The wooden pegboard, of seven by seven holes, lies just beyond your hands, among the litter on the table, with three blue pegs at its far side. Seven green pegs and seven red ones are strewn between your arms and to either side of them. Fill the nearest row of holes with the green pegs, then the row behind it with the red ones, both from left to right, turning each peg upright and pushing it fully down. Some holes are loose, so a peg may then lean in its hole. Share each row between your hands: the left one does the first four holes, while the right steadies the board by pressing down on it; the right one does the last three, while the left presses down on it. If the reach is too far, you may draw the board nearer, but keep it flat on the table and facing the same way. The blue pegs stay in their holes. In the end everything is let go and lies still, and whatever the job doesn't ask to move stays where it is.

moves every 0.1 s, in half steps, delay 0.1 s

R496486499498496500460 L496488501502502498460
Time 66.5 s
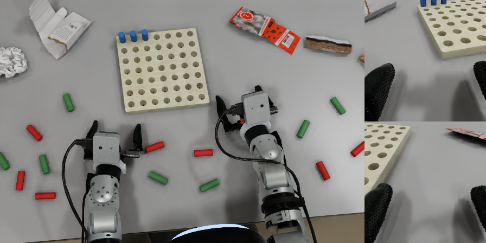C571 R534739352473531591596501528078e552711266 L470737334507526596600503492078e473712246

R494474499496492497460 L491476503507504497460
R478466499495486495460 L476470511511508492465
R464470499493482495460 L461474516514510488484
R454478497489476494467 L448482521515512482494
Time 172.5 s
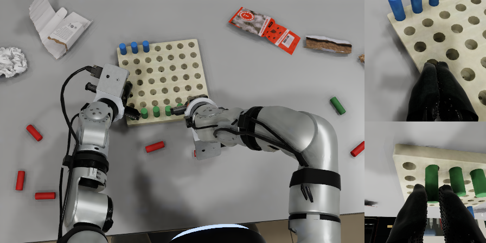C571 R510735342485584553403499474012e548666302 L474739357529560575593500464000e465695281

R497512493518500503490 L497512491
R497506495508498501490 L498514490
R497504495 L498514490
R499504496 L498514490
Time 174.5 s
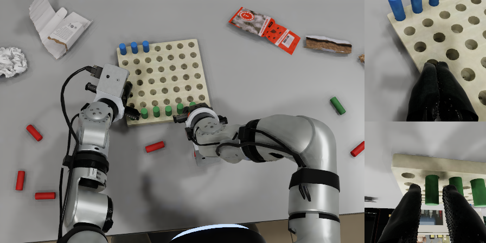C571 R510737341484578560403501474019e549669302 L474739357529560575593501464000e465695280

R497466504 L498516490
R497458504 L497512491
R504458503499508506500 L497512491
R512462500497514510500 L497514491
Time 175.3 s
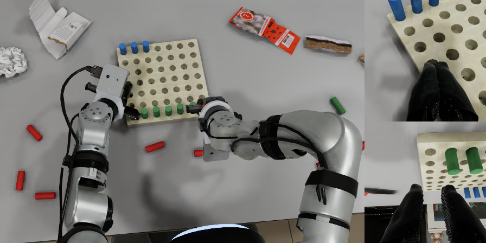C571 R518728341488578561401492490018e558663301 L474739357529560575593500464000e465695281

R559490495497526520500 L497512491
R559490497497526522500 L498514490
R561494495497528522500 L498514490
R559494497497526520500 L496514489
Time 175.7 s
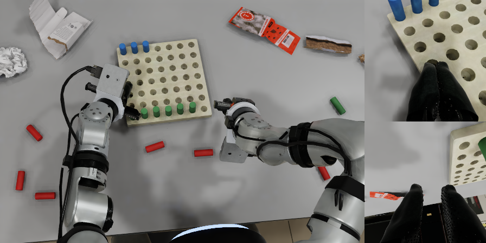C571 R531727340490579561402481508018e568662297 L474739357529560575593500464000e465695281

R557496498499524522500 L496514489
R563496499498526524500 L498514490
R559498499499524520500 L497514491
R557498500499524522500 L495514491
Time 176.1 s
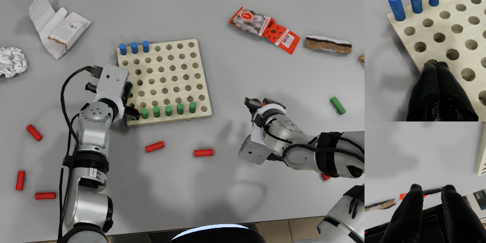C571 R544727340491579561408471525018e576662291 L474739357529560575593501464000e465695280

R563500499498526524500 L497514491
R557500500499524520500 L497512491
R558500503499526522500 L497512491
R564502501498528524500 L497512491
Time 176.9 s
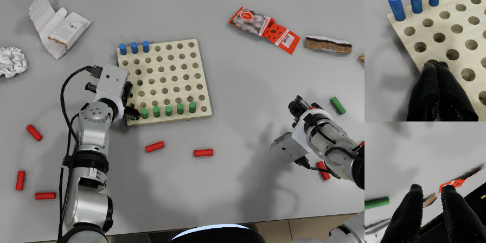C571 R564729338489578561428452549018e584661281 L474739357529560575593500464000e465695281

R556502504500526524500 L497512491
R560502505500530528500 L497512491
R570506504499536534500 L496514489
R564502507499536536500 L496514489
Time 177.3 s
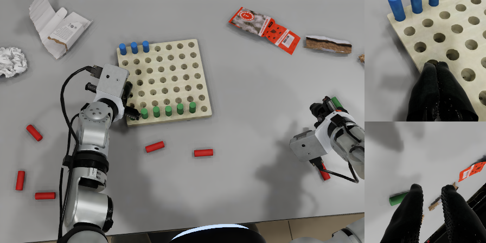C571 R574731338488578561444443560018e586662278 L474739357529560575593500464000e465695281

R553500508499536536500 L498514490
R547498507500536538500e505518491 L498514490
R539498508500534538500e505522493 L497514491
R532494513502534539500 L495514491
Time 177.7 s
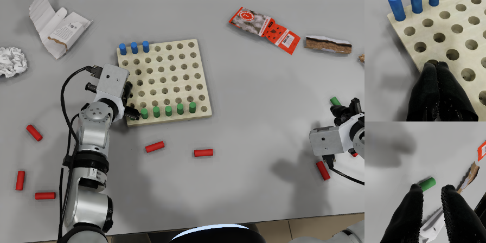C571 R584733337485577562469437572018e587664277 L474739357529560575593501464000e465695280

R517486519504522527500 L495514491
R518490513502524529500 L497512491
R519494509500524530500 L497512491
R519496507500522524500 L497512491
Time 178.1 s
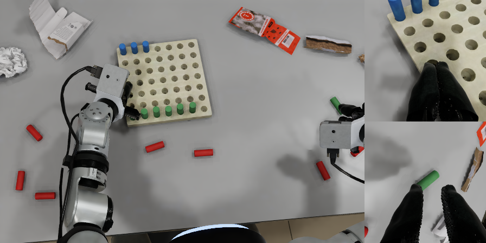C571 R587733338480575563491435575018e587667277 L474739357529560575593500464000e465695280

R519492509500522526500 L497514491
R519492507499526532500 L497514491
R519494509498530540500 L497514491
R519490511498530540500 L497512491
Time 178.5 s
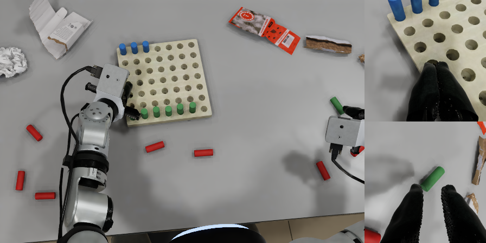C571 R589735338476574563511438577018e587671277 L474739357529560575593500464000e465695281

R516488515498530542500 L497512491
R518486515498528542500 L497512491
R516484515489554559500 L498514490
R518480513477578573500 L498514490
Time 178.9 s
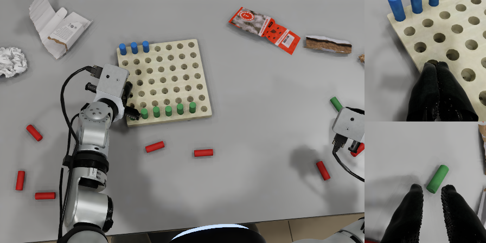C571 R589736338468571563539449577018e586677278 L474739357529560575593500464000e465695281

R515482508465594586513 L495514491
R508492503460596593513 L495514491
R508492501473564563508 L497514491
R508490503489534533500 L497512491
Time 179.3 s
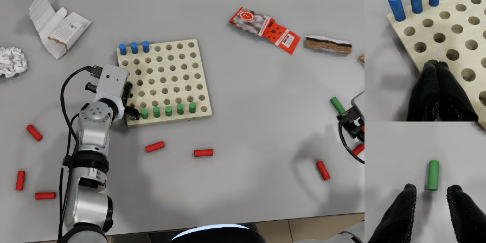C571 R590735339468569565586491551029e586675277 L474739357529560575593500464000e465695281

R510490503499510508500 L497512491
R511490506502506502500 L497512491
R512492504 L497514491
R512490504 L497514491
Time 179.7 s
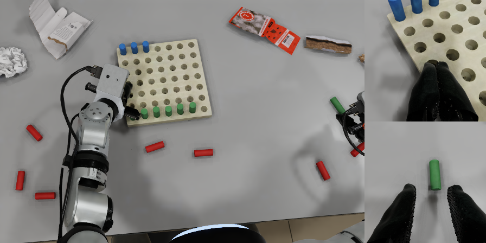C571 R590735339468569565590501544030e586675277 L474739357529560575593500464000e465695281

R508492503 L497514491
R506494503 L497512491
R504496503 L497512491
R504496501 L497512491
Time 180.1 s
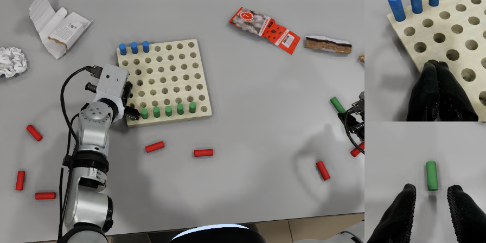C571 R591734339468568566590501543030e586675277 L474739357529560575593500464000e465695281

L498514490
L498514490
L495514491
L498514490
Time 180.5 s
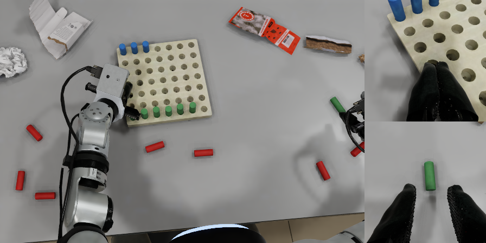C571 R592734340469568566591501543030e586675277 L474739357529560575593500464000e465695280

R495514507 L498514490
R494524515 L497512491
R495534521 L495514491
R499534522 L495514491
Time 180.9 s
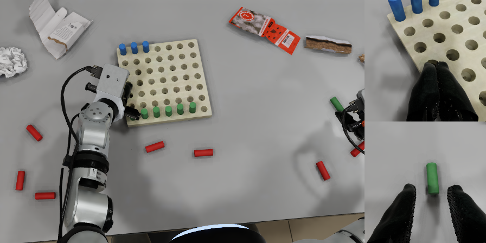C571 R590737341468568566590502543030e584678279 L474739357529560575593501464000e465695280

R502530516 L497512491
R508522511501502494500 L497512491
R512514504501502494500e467532515 L497512491
R508512499 L497514491
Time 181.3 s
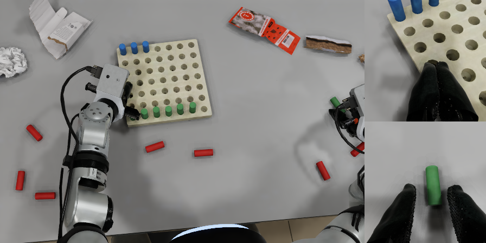C571 R589742344468568566591502541030e577686283 L474739357529560575593500464000e465695280

R505506497501498494470 L497514491
R500504498501498496470 L497514491
R498504498498498498483 L497512491
R499506496498498498489 L497512491
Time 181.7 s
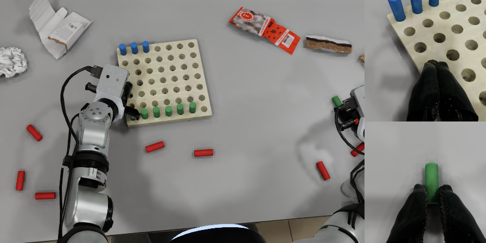C571 R590742344470567567591500541012e575688284 L474739357529560575593500464000e465695281

R499506496498498498489 L497512491
R499506496498498498489 L496514489
R498504498 L496514489
R499504496 L498514490
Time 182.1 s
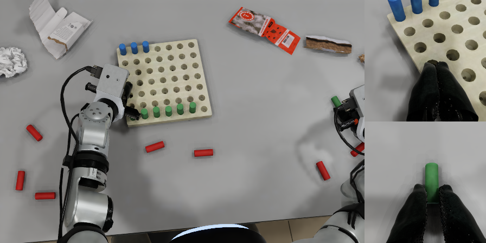C571 R590742344469568567591500542012e575688284 L474739357529560575593500464000e465695280

R499504496 L497514491
R498504498e493506503 L495514491
R498504498e491508505 L496514489
R500504498e489510504 L497512491
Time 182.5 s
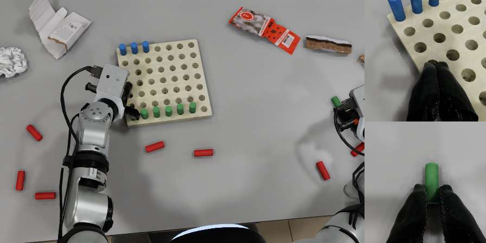C571 R590742344470568567591499542012e576687284 L474739357529560575593500464000e465695280

Re489508504 L497514491
Re489508504 L495514491
L497512491
L497512491
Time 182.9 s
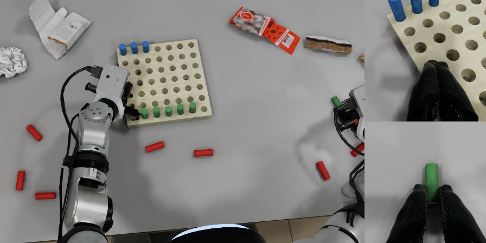C571 R590742344469568567591499542012e576688284 L474739357529560575593500464000e465695280

L497512491
L495514491
R500500500 L495514491
R500498500 L497514491
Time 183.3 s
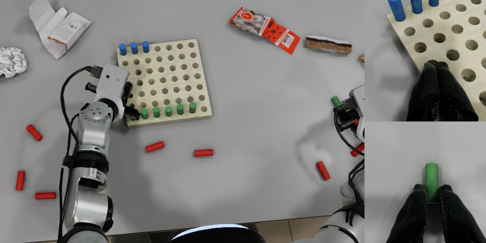C571 R590742344469568567591499542012e576687284 L474739357529560575593500464000e465695280

R500486498 L497512491
R498472500 L497512491
R490450499 L497512491
R481434507503496505490 L495514491
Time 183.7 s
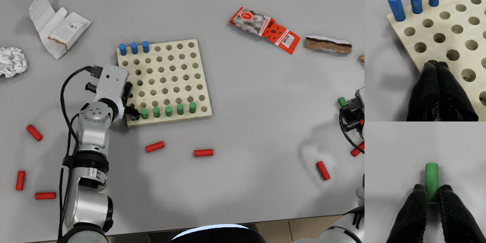C571 R592740343472569566592499540012e581682282 L474739357529560575593500464000e465695281

R489448506 L497514491
R487476506 L497514491
R493490507 L497512491
R495486509 L497512491
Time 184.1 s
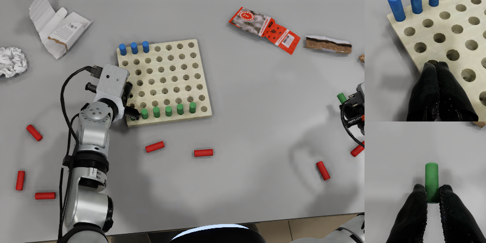C571 R590734343470569565591501541012e584675280 L474739357529560575593500464000e465695281

R497486510 L497512491
R497486510 L497514491
R501486508 L495514491
R501488508 L497514491
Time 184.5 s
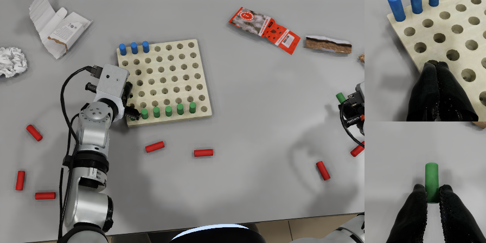C571 R590734343470569566591501541012e584675280 L474739357529560575593500464000e465695281

R499492506 L497512491
R499496504 L497512491
L497512491
L496514489
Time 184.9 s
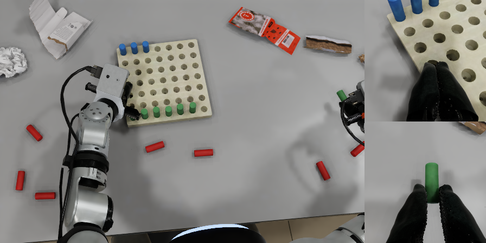C571 R590733344469568567591500541012e584674280 L474739357529560575593500464000e465695281

L496514489
L495514491
R500500500513468468490 L496514489
R498500500528438435490 L496514489
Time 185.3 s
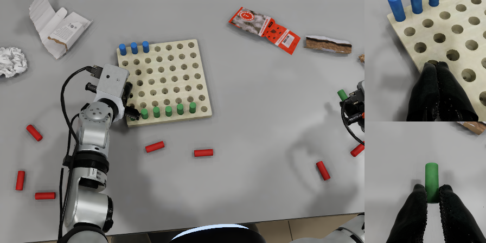C571 R590732344470568567590498543012e584675280 L474739357529560575593500464000e465695280

R498502498537414413490 L497512491
R497504495538408409490 L497514491
R483506489527426429490 L497514491
R470504485515444452490 L497512491
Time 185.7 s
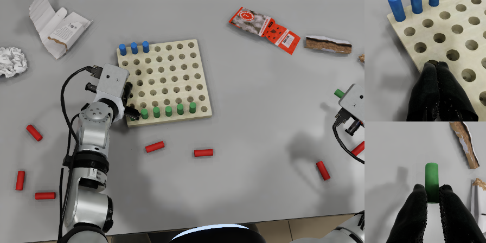C571 R589731345470567568551451571012e584676281 L474739357529560575593500464000e465695280

R456500483507456467490 L497512491
R446502484506460471490 L497512491
R444504482505462468490 L497514491
R442510479505464468490 L495514491
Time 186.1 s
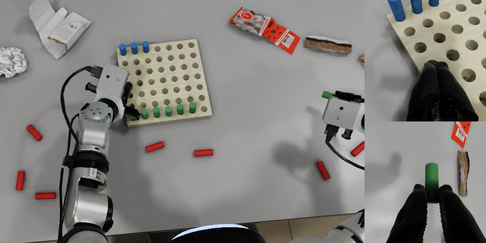C571 R582729345466568565517437575012e584671281 L474739357529560575593500464000e465695280

R442510479505464468490 L497514491
R442508481507464469490 L497512491
R440506485509464467490 L497512491
R439504487509466465490 L497512491
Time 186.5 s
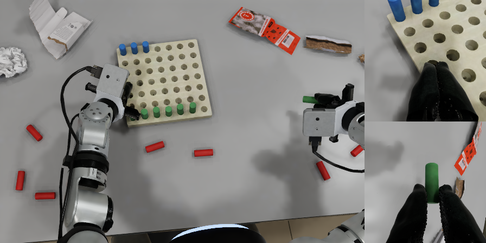C571 R571728343465571561489432572012e585665281 L474739357529560575593500464000e465695280

R437502487509466465490e500490498 L497514491
R437500489509466465490e500496500 L497514491
R432494494513466466490 L497514491
R429492500513466466490 L497512491
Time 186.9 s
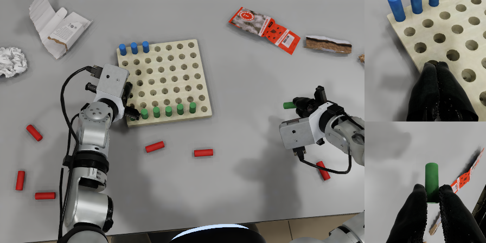C571 R561729341468575558461433564012e584662282 L474739357529560575593500464000e465695281

R425492499513466466490 L497512491
R424494497511466465490 L497512491
R426494495510468463490 L497514491
R424494495510470463490 L496514489
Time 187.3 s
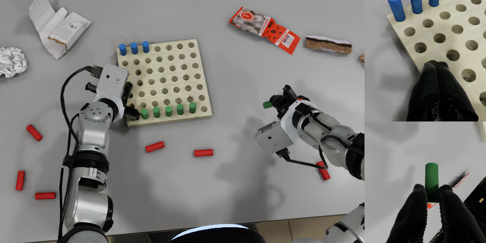C571 R550727341472577558437440549012e581662285 L474739357529560575593500464000e465695281

R424494497510470463490 L497514491
R426492497510470463490 L497512491
R425492499510470461490 L496514489
R425492499510472461490 L497512491
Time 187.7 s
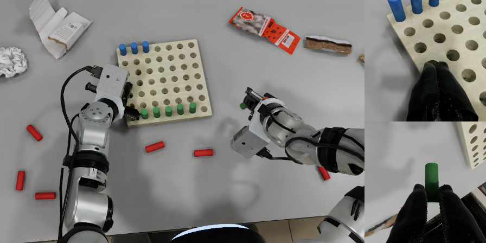C571 R537726341480580557417455533012e574662292 L474739357529560575593500464000e465695281

R429494500508472461490 L495514491
R437494501506474460490 L496514489
R447496502504474460490 L497512491
R455500503504474458490 L497512491
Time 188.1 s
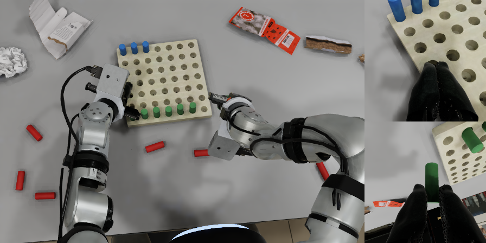C571 R525725341489581557405475516012e563661299 L474739357529560575593500464000e465695280

R463504503504478462490 L498514490
R467506503503482468490 L497514491
R481502503501490480490 L495514491
R485506504502492486490 L496514489
